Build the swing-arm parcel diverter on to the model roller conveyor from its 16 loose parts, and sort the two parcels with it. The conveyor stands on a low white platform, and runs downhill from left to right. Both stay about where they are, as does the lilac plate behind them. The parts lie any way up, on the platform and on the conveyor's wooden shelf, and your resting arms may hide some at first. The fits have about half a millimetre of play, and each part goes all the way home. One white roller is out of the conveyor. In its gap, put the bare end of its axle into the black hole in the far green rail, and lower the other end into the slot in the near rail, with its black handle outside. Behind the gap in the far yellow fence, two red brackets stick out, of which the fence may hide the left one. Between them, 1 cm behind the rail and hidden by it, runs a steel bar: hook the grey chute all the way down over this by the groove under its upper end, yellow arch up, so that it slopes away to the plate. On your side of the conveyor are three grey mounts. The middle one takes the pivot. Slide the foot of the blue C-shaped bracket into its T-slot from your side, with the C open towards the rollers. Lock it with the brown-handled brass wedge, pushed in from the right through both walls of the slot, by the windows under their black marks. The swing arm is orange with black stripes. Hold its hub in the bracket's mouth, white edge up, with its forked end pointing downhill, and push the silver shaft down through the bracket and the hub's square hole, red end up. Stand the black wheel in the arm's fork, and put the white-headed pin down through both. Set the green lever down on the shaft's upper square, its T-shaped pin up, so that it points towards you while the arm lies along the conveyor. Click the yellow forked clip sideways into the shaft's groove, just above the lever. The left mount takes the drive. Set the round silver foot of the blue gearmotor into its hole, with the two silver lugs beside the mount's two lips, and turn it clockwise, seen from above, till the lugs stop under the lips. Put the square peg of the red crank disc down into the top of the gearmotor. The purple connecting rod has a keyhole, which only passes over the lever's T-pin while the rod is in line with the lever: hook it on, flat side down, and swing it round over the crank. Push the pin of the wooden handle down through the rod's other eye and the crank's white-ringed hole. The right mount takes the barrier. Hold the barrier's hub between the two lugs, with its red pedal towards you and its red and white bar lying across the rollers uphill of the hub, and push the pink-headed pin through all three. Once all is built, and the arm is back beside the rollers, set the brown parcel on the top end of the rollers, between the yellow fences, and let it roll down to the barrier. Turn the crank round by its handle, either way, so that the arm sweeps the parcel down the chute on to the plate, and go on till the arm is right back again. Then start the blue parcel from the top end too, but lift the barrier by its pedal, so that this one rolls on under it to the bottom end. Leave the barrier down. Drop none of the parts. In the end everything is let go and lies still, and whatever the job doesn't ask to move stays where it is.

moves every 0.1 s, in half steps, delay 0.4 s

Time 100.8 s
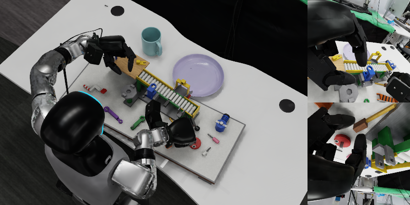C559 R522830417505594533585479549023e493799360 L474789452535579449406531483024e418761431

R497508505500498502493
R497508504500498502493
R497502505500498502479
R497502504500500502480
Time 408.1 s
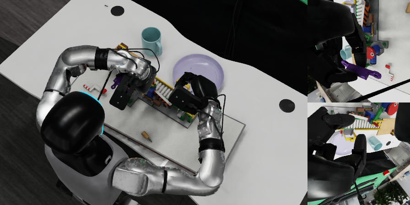C559 R517778425430569518499474597024e533760353 L472780439430536562465407514014e443747431

R513504517481494492500 L509528506514514513490
R509502516483494492500 L509530504512514513490
R506500522483494492500 L512534502512516513490
R509496514489496496500 L505524505511510508490
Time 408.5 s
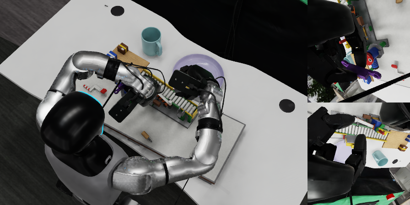C559 R517782430435576494487497599024e530758366 L476787438439519577479403508014e449749429

R507496514 L503520505509508508490e514500493
R505494513 L501518504509508508490e512500492
R501492513 L501518504509508508490
R501490515 L501518504507508508490
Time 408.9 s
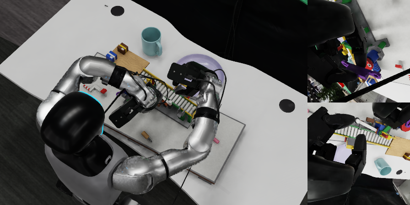C559 R517785432438576481482509598024e527758372 L478792438446510583486401503014e453751427

R501490516502502498500 L501518504507508508490
R501492516 L501518504507508508490
R504490511 L501514504505504505490
R505486507 L499508506
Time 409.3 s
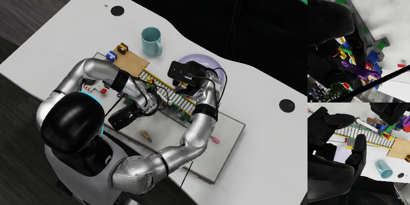C559 R517786434438576480481510598024e525758375 L478794438451505587490400500014e455752426

R503484507 L497504505
R503484507 L497504504
R503484507 L497504504
R501488504 L497502504
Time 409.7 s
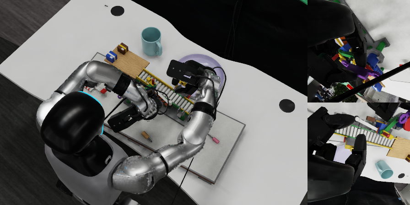C559 R517787435438576480482511598024e524758377 L479796438454501589493400498014e456753425

R500494502 L497502504
R500496502
hold
hold
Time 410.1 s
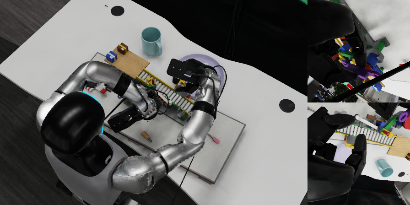C559 R517786435439577481482510598024e524757377 L479797438454501589494400497014e456753425

hold
hold
L500500502
L501498504498502500490
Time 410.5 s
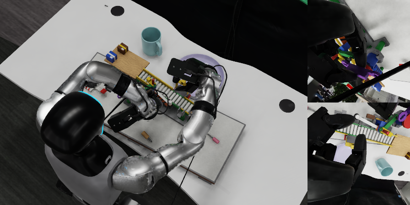C559 R517785436439577482483510598024e524757377 L479797438454500589494400497014e456754425

L501498504
hold
L502502500
L502506500
L502510500
L502512498
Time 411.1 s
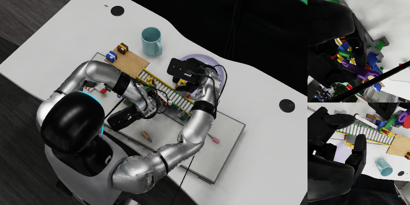C559 R517785436439577482482509598024e524757377 L478797439454501589494400498014e456754425

L500508498
L500504498
hold
hold
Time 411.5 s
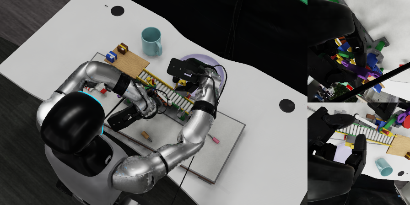C559 R517785436439577481482509598024e524757377 L479798439454501589494400498014e456754425

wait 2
L500504498
L500506498
L500506498
L502506500
L502508502
L502510502
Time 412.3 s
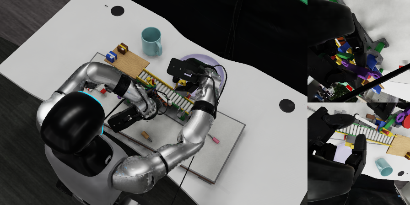C559 R517785436439577481482509598024e524757377 L479799439454501589494400498014e456755425

L500508500
hold
hold
hold
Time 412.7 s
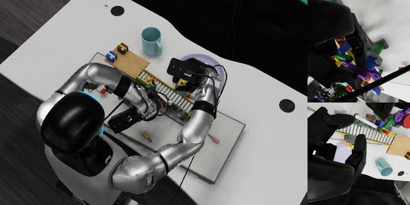C559 R517785436439577481482509598024e524757377 L479800439454501589494400498014e456756425

hold
L500504502
L502510502502502498490
L502508502
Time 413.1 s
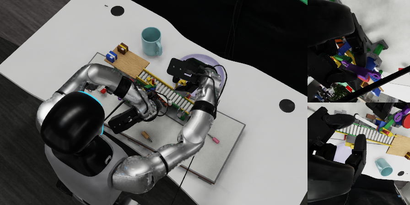C559 R517785436439577481482509598024e524757377 L479801439454501589494400498014e456756424

hold
hold
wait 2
L500500500498510502490
L498500502497522504490
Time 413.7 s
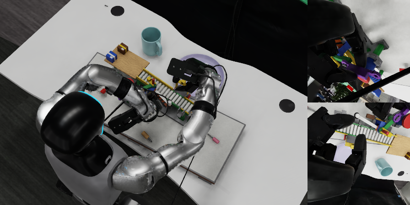C559 R517785436439577481482509598024e524757377 L479802439455500589493400496014e456756425

L500498502497530505490
L500498500499532506490
L502498500498532508490
L502496500498532510490
L504496501498532510490
L504496501498532510490
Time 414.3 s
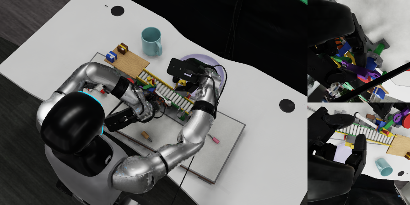C559 R517785436439577481482509598024e524757377 L479802440467500594495400498014e455755426

L504496499499520506490
L502498498497510504490
hold
hold
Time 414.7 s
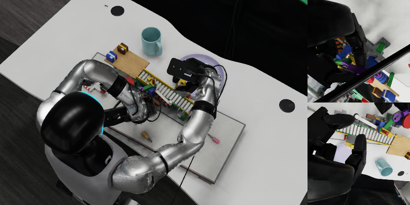C559 R517785436439577481482509598024e524757377 L479801441485499599500400499014e453754427

hold
L502498498
hold
hold
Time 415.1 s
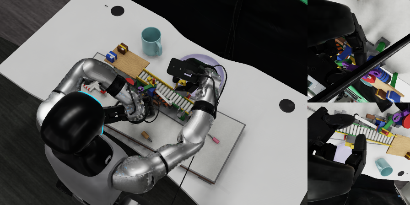C559 R517785436439577481482509598024e524757377 L479801441488500599501400500014e453753427

hold
hold
hold
L500500500493514503490
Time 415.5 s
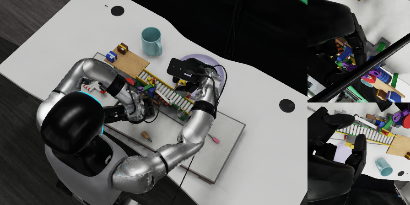C559 R517785436439577481482509598024e524757377 L479801441489500599501400501014e453752427

L502500502484526507490
L502500500486534507490
L504502499492532507490
L504504499497532505490
L506504501499530504490
L506504499499530504490
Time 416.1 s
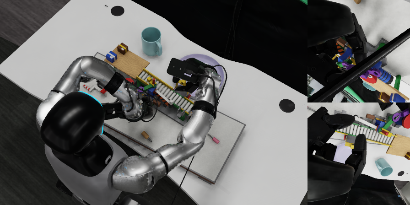C559 R517785436439577481482509598024e524757377 L479800441500506600504400506014e451751428

L509504498499530504490
L509504498499530504490
L509504498499528504490
L506504499500518502490
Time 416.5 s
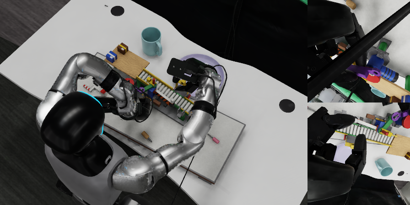C559 R517785436439577481482509598024e524757377 L480800442518507598508400505014e448749429

L505504497498510500490
L502504498
L500504500
L500504500
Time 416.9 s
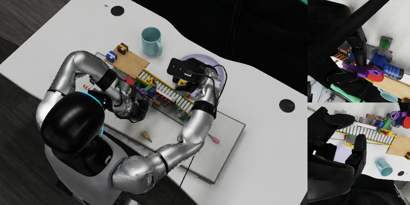C559 R517785436439577481482509598024e524757377 L481800442533508594511401504014e447747430

L500504500
L500504500
L500504500
L500504500
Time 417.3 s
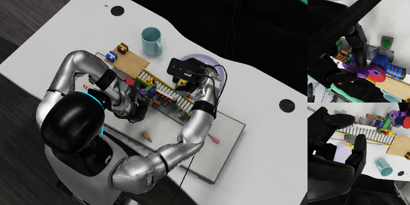C559 R517785436439577481482509598024e524757377 L481800442534508594511401504014e447747430

L500504498
L500504498
L500504500
L500504500
L498504498499502504490
L498502498501504506490
L498504498501502506490
L496504497
L500504500500514502490
L504504503498528500490
L506506501498534498490
L508506500497530495490
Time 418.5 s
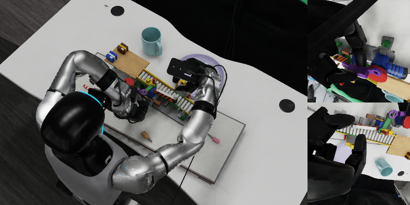C559 R517785436439577481482509598023e524757377 L482800442536508593512401504014e447747430

L506504499498518498490
L500504500498508500490
L498504500
L498504500
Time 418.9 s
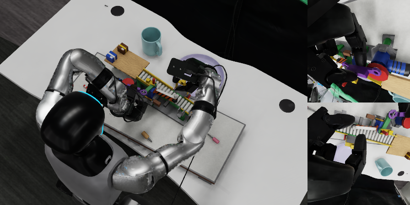C559 R517785436439577481482509598023e524757377 L483800442550508586511401503014e444746431

L496504499
L496504499
L498502500
L498502500
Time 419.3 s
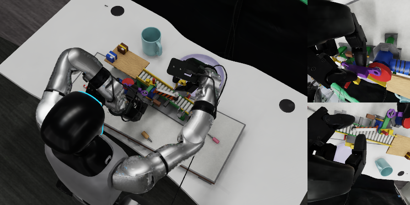C559 R517785436439577481482509598023e524757377 L483800442553508584510401503014e443746431

L498502500
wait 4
L498502500500500500521
L498502500500500500521
L500502500500500500517
L502494502502500498510
L504494503503500496508
L504494503503500496506
L503494505502500498506
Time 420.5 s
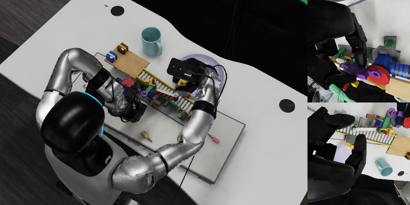C559 R517785436439577481482509598023e524757377 L482802442553510584512401505022e443746431

L502496502502500498505
L502496502502500498505
L502496502502500498505
L502498500500500500505
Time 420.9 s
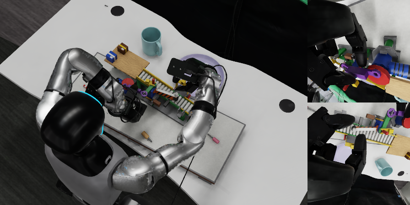C559 R517785436439577481482509598023e524757377 L483801442553510584512401504024e443746431

L502498500500500500505
L500500500500500500505
L500500500500500500505
R499504496505512507500 L496498491500500500505
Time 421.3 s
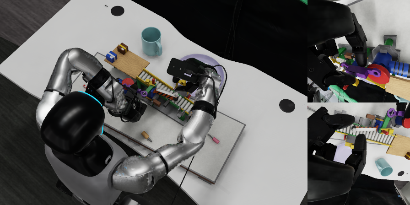C559 R517785436439577481482509598023e524757377 L483801442553509584511401503025e443746431

R495506493509524516500 L493498484500500500505
R489516483510534522500 L482496470500500500505
R482518480508536522500 L474498460500500502505
R479524471506538518500 L471494461486490497500
R474530466507538516500 L472492468473482490500
R474538458504540511500 L473480472464476486500
R473542453503542507500 L476470470464476486500
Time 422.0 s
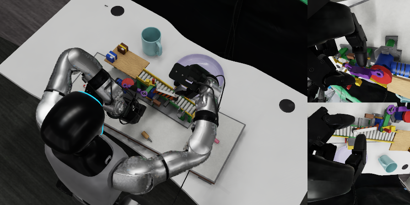C559 R517789432429571496500505600023e529761368 L481799438554507584510400502025e442746431

R473544451500540502500 L476462470464478486500
R476546450498538498500 L476460470464480488500
R483532464499528496500 L481470475473486492500
R484534462497526493500 L481470475473486492496
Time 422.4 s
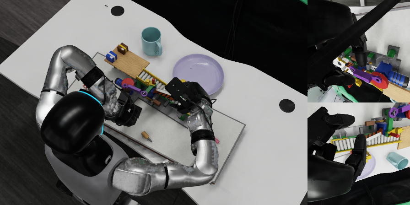C559 R513797424426565515525506597023e531766356 L476795435543516589501402518025e436743432

R484544458494528491500 L478466477471484490500
R484542460493526492500 L480468479475486491500
R484544462493526486500e476546479 L483468476473486492500
R480552461493526484500e467558481 L480466477469484491500
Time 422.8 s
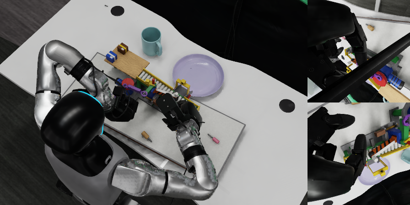C559 R509805417431567528543507590023e531771348 L472788431535528589491406533025e428737431

R487544467493522484500 L481472482473484492500
R493538476494520478500 L483478482475486495500
R490540480494518478500 L487482485475488495500
R484542478492516482500 L488482489477486493500e473504492
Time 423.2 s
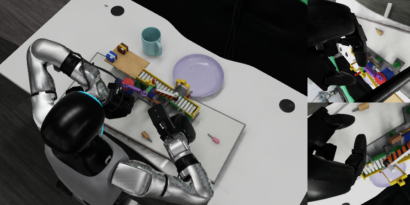C559 R504815409438571534558512581023e527777345 L469781429528538588480412544025e421733429

R490536480493512484500 L492488490481488494500
R495530487493510484500 L496494491482490496500
R494528491493508484500 L497496495484490497500
R491526492495506487500 L496498497484490497500
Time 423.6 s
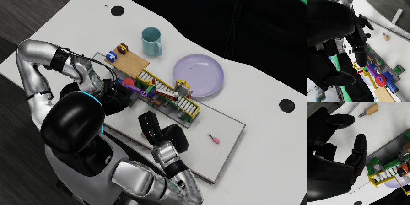C559 R502820406449577537566508574023e522785345 L467777427524546585473419551025e416731427

R494526491494506489500 L496498497486492497500
R493524492496504491500 L497498495486494497500
R491522492496504491500 L497500495486494497500
R491522492496504491500 L499500496486492497500
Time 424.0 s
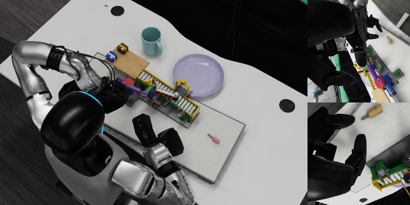C559 R501824406458582538571504570023e518789346 L466775427521552583467424556025e413732426

R491518492495502493500 L498500498488494498500
R494512491497502495500 L500502498492496498500
R494508489 L500502498494496499500
R494506491 L501504496
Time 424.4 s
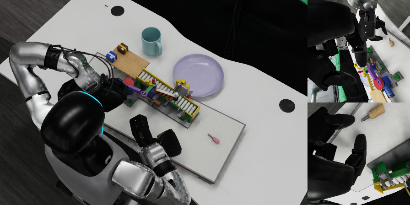C559 R500828406463585538574502568023e515792348 L465774426520556580463428559025e411732425

R496504491 L499504496
R495504493
R495502495
R495500497
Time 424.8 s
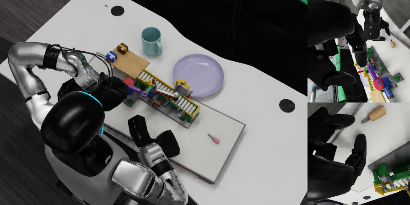C559 R500829406465586537574501567023e513793348 L465774426519557580462430560025e411732425

R496500497
hold
hold
hold
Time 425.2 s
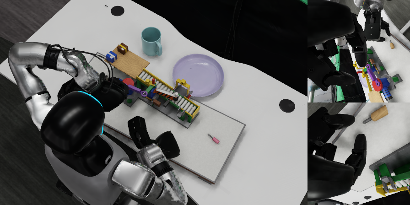C559 R499829405466586537575501567023e513793348 L465774426518559579461431561025e411732425

R492504509
R485508515500502500500
R488508516
R493510513
R496510509500502498500
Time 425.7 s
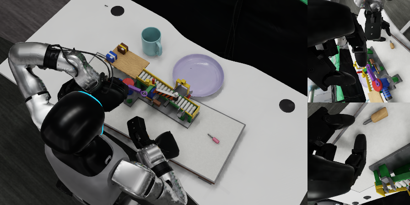C559 R499829405466586537574501567023e512794348 L465774426518559579461431561025e411732425

R496512509
R494512511
R496514509
R498510508
